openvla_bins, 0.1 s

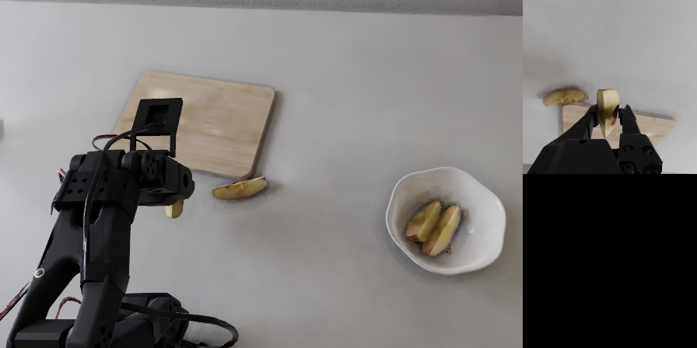R -107 19 482, 14 16 98, -99 2 14, 22. Camera 488, -13 -45 -88

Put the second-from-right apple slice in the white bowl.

137 128 126 129 133 135 41
